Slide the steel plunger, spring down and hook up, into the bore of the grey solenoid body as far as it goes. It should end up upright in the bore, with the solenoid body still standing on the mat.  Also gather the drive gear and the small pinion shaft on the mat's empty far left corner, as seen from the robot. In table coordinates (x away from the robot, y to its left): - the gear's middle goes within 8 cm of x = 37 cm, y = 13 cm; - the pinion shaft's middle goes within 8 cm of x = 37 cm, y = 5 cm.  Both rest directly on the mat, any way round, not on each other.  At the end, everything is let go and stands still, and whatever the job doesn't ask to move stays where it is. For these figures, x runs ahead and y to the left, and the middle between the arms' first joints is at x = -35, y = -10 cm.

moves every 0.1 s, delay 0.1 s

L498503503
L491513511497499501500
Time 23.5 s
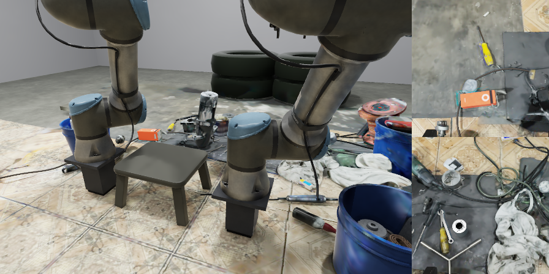C523 R581509498518586547593500464087 L413512566517588544593500464088

L482527523494499501500
L473544534490498502500
L467560542488498503500
L462576546485497504500
L460591545483497505500
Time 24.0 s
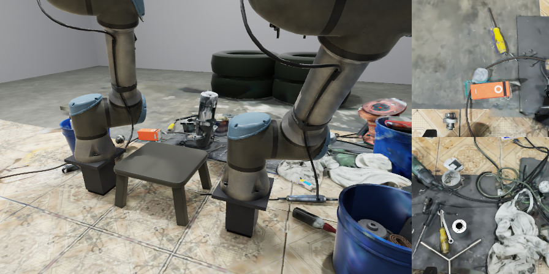C523 R581509498518586547593500464087 L403529579513593533594499466088

L461603540482498505500
L463613533482498506500
L466619524481499506500
L470622513481499507500
L475620502482500507500
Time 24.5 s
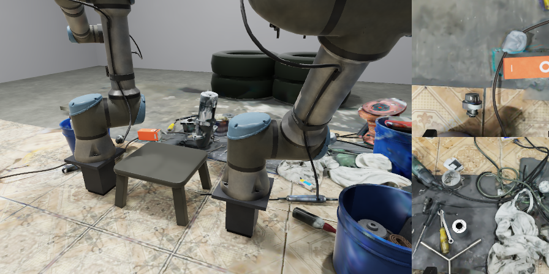C523 R581509498518586547593500464087 L387571594505599509595498470088

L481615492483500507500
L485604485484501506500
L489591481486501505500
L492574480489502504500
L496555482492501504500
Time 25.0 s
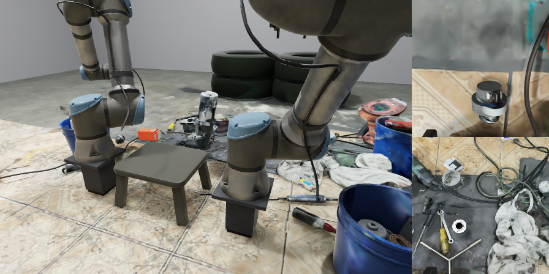C523 R581509498518586547593500464087 L378624590495598481595499469088

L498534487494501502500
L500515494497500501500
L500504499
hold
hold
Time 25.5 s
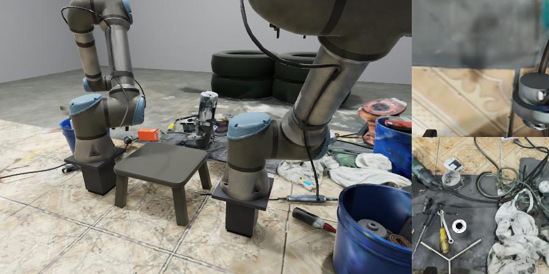C523 R581509498518586547593500464087 L377636586492596475595499468088

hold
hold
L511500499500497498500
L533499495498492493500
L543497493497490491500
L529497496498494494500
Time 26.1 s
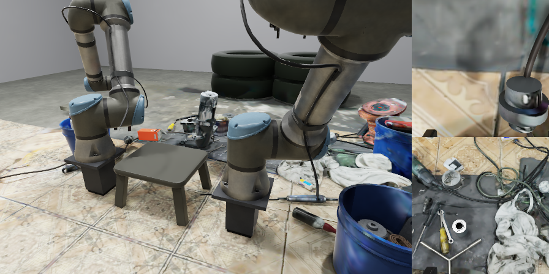C523 R581509498518586547593500464087 L383636585498596473596495474088

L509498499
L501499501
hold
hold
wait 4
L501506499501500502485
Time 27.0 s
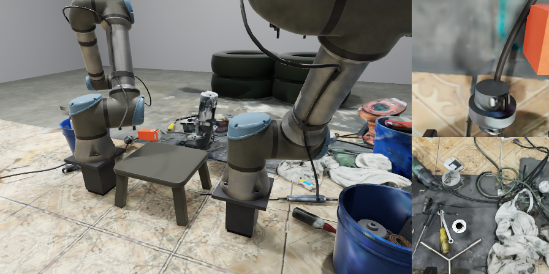C523 R581509498518586547593500464087 L388635585502596472597491477088

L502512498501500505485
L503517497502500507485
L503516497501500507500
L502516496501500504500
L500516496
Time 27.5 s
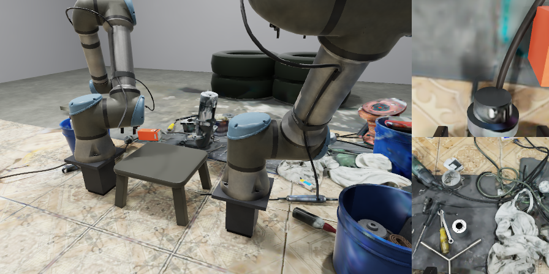C523 R581509498518586547593500464087 L389640584495597475597499477073

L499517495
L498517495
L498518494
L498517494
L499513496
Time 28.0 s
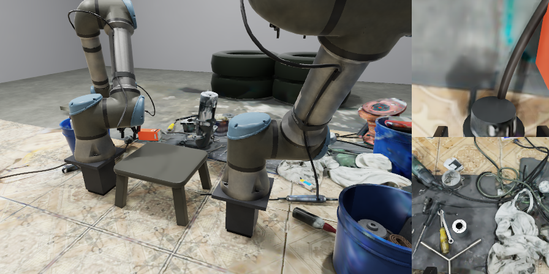C523 R581509498518586547593500464087 L389647582494597475597500477073

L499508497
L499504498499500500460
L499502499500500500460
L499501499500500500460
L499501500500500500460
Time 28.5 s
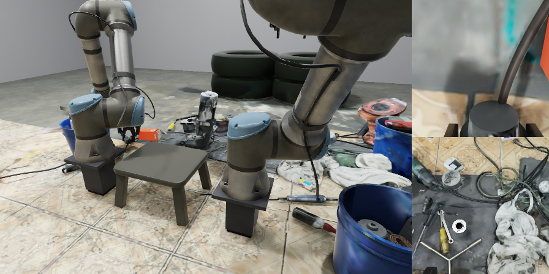C523 R581509498518586547593500464087 L389650582494597475597500477054

L499501499499500500460
L499501499499500500460
L499501500500500500460
hold
hold
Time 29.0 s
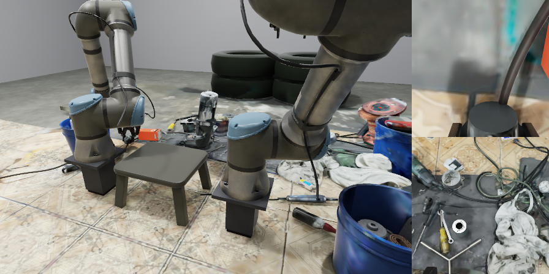C523 R581509498518586547593500464087 L389650582494597475597500477052

L500500500
L500500500
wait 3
L500493500
L500487500
L500483500
L500483500
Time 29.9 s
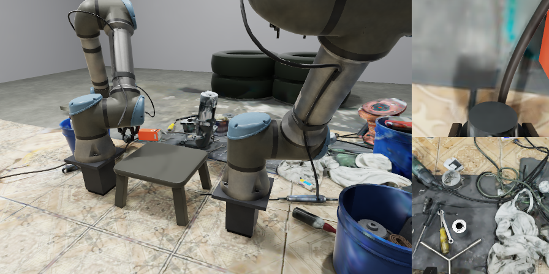C523 R581509498518586547593500464087 L389648582494597475597500477052

L500483500
L500486500
L500486500
L500485500
L500483500
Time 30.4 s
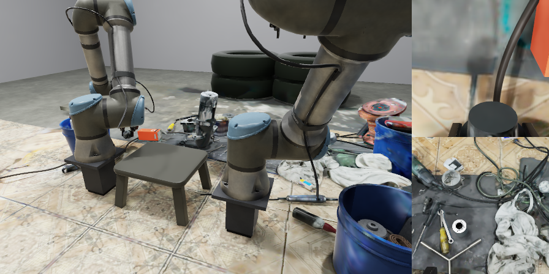C523 R581509498518586547593500464087 L389640581494597474597500477052

L500483500
L500483501
L500485501
L500486501
L500485501
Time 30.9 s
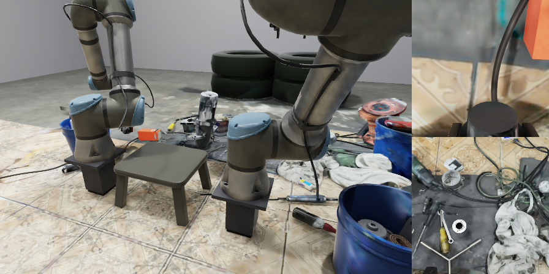C523 R581509498518586547593500464087 L389633581494596474597500477052

L500483501
L500482501
L500483501
L500485501
L500491501
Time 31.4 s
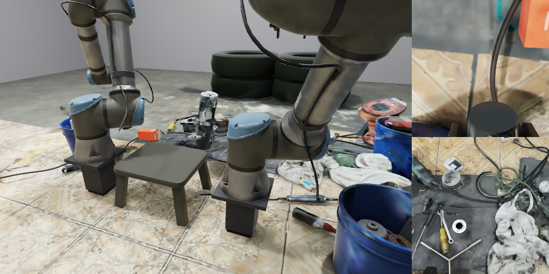C523 R581509498518586547593500464087 L389626581494596474597500477052

L500497501
hold
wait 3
L503500505
L511501517501498500490
L523503534501496500490
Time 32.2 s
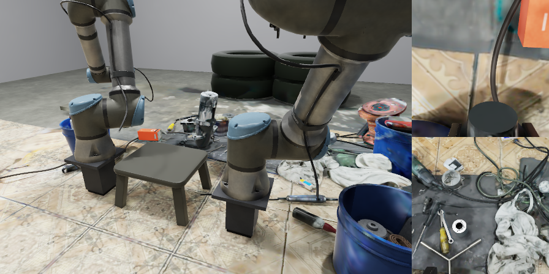C523 R581509498518586547593500464087 L389625582494597475597500477052

L538505550501493500490
L553508561501492500490
L568510566501491499490
L581513567501490499490
L592515563500489499490
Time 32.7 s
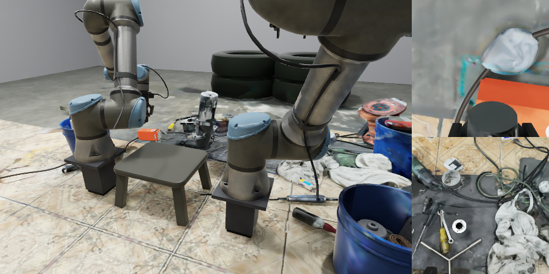C523 R581509498518586547593500464087 L410628607497597476599500488052

L601518555500489500490
L605519544499490500490
L603519533499490500490
L596518522498491500490
L582516512498492500490
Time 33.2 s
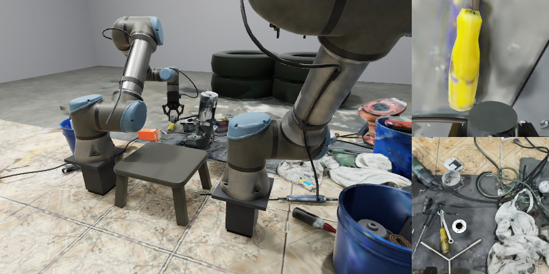C523 R581509498518586547593500464087 L455635629502597476600499505052

L564513505498494500490
L540509501499496500490
L519504500
L505502499
hold
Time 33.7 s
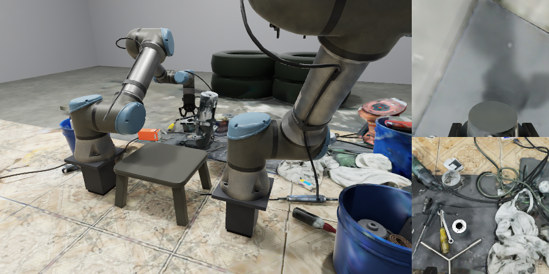C523 R581509498518586547593500464087 L476639632503597474599500512052

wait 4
L501506499
L500512499
L500517499
L500517499
L500513500
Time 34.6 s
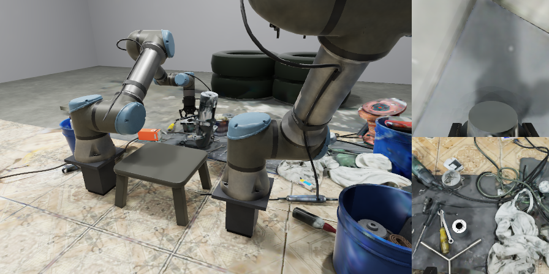C523 R581509498518586547593500464087 L476644632503597474599500512052

L500508500
L500504500
L500503501
L500502501
L500501501500500500527
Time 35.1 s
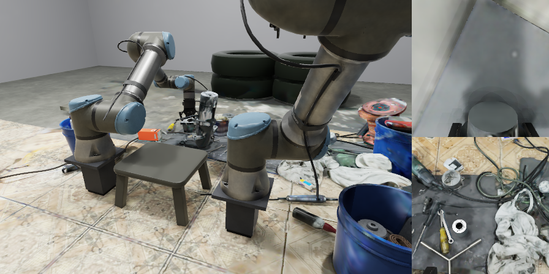C523 R581509498518586547593500464087 L476647631503597474599500512052

L500501500500500500527
L500501500500500500527
L500500500500500500523
L500494501500500500510
L500488501
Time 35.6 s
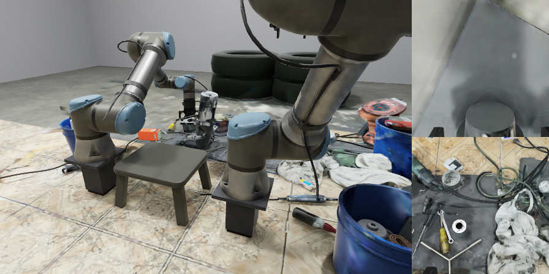C523 R581509498518586547593500464087 L476647631503597474599500512078

L500483503
L500480504
L500480504
L499480504
L499480505
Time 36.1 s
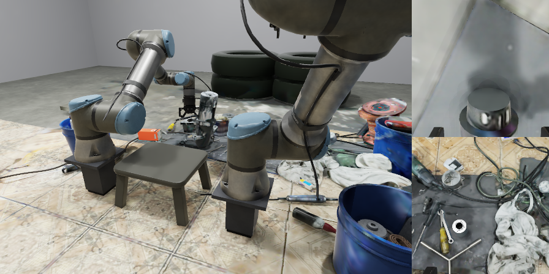C523 R581509498518586547593500464087 L476641632503596474599500512079

L499480505
L499480504
L499480504
L499486504
L499492503
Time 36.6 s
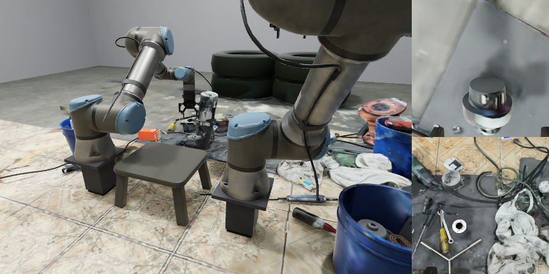C523 R581509498518586547593500464087 L476634633503596474599500512079

L499497502
L499498502
L499498502
L499498502
L499498501
L499498501
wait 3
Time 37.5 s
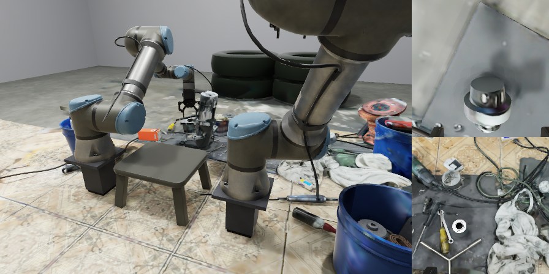C523 R581509498518586547593500464087 L476632634503597474599500512079

hold
L504499497501503499500
L514496488504509496500
L529492475508518492500
L541486461512526488500
L547482449515532486500
L546479439517535486500
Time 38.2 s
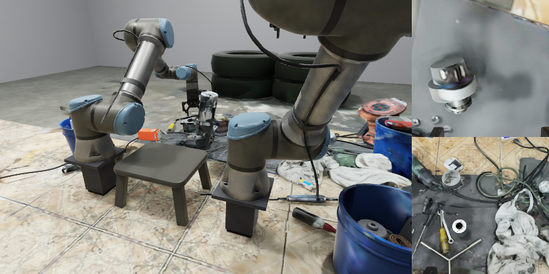C523 R581509498518586547593500464087 L486629624509598484599489488079

L542479434518535487500
L534480436517532488500
L526483446514526491500
L516488463509517494500
L508494482504508498500
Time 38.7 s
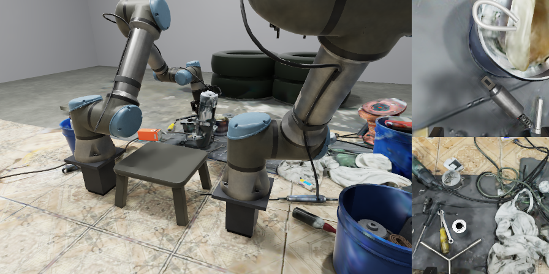C523 R581509498518586547593500464087 L502620598523597501578482440079

L503499495
hold
hold
hold
hold
R500500500500500500460 L502506498497494500463
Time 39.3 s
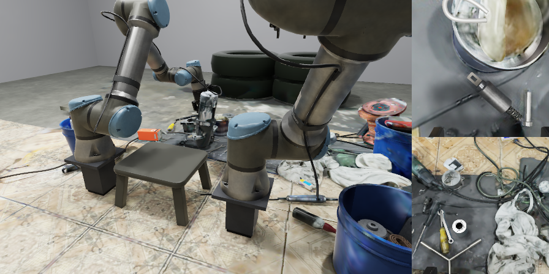C523 R581509498518586547593500464087 L503619595524597502575483436079

R500500500500500500460 L504512497495488501463
R500500500500500500460 L505513497494486501463
R500500500500500500465 L505513498494486502478
R500500500500500500480 L505513498494485502494
R500500500500500500491 L505512498494486502500
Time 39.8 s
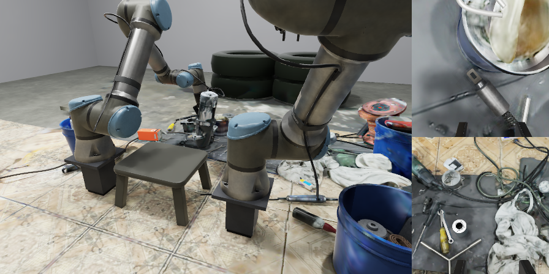C523 R581509498518586547593500464040 L504624595522598499585480451041

L505513497494486502500
L504513497494485502500
L505513497495486501500
L505512497495486501500
L506514497494486501500
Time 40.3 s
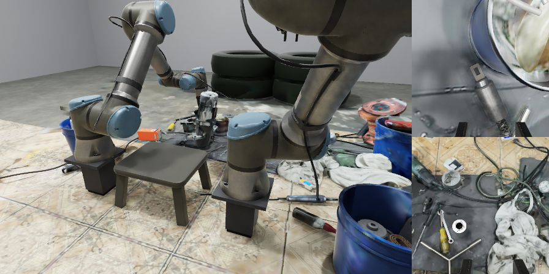C523 R581509498518586547593500464036 L506630593520598495594479474041

L505512497494486502500
L505513497494486502500
L505513497494485502500
L505513498494486501500
L504513498497493500500
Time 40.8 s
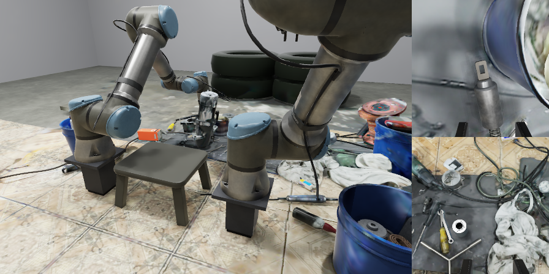C523 R581509498518586547593500464036 L509635592519598491598481497041

L503514498
L503517498
L502513497
L502513498
L503513498
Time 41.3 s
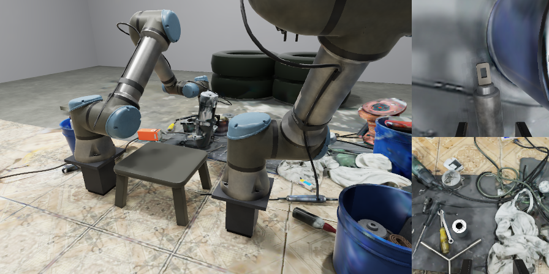C523 R581509498518586547593500464036 L510641592519598490598481501041

L503517498
L503512498
L502508499
L502504499
L501503500500500500460
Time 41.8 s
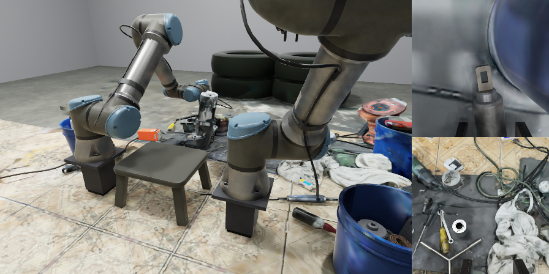C523 R581509498518586547593500464036 L511646591519598490598481501041

L500501500500500500460
L500500500500500500460
L500500500499500500474
L498495500499500500476
L497489501500500500476
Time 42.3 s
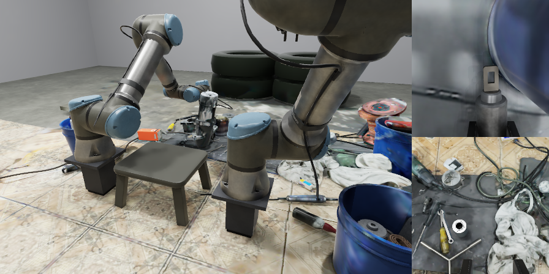C523 R581509498518586547593500464036 L511647591519598490598481501025

L495484502500499500476
L495482503
L494482503
L496483503
L496484502
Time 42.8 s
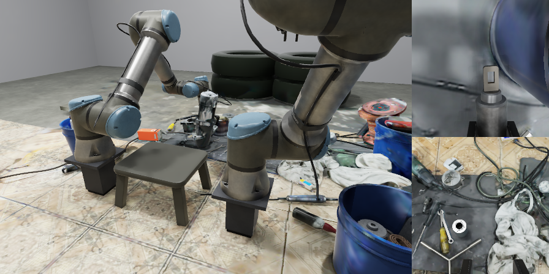C523 R581509498518586547593500464036 L509640592519598489598481502025

L496484502
L495483502
L495483502
L495485502
L495486502
